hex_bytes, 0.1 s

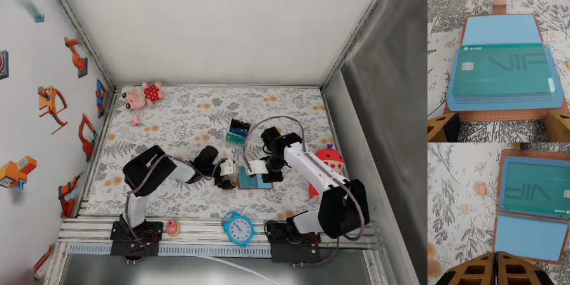R 193 852 306, -16 98 -13, -10 12 99, 0. L 83 934 348, 87 50 -3, -3 0 -100, 66. Camera 946, -1 87 48, 100 1 0

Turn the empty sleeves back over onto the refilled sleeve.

7F58147FF7F28158A3DC381C8067E77EE7EE7ED49D
